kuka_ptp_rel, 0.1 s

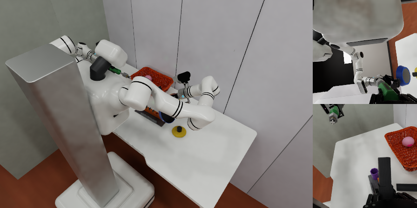R joints 27 74 -104 -78 -68 -82 115, 291 -129 209, -5 77 -64, 96 -13 -24, 28. L joints -13 -76 -68 -52 28 -108 215, 212 178 323, -8 -100 -2, 11 1 -99, 28. Camera -392 -618 1027, 55 43 -72, 62 -79 0

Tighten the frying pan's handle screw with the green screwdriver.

R: PTP_REL {A1 1.47, A2 -0.11, A3 -0.35, A4 1.24, A5 -2.76, A6 -0.68, A7 0.54}
R: GRIP(0.0)
L: PTP_REL {A1 -0.95, A2 -0.05, A3 1.98, A4 1.65, A5 -1.29, A6 -0.75, A7 -6.46}
L: GRIP(0.5)
